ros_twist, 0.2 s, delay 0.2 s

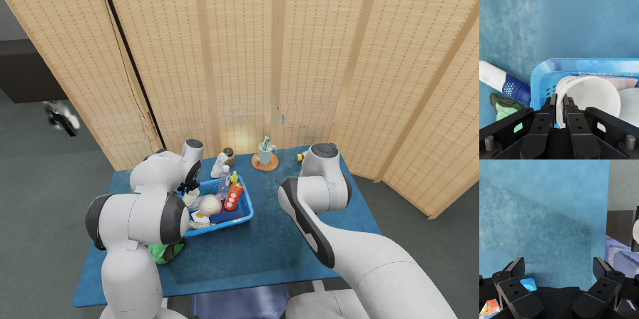R 333 -250 315, 3 -1 -100, -100 -1 -3, 85. L 564 245 132, -7 31 -95, 19 -93 -32, 7. Camera -83 -13 1096, 66 -2 -76, -6 -100 -3

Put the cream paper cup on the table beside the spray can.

right_twist: {linear: {x: 0.000, y: 0.000, z: 0.000}, angular: {x: 0.00, y: 0.00, z: 0.00}}
right_gripper: {position: 0.085}
left_twist: {linear: {x: -0.007, y: 0.001, z: 0.000}, angular: {x: -0.41, y: -0.09, z: -0.03}}
left_gripper: {position: 0.007}
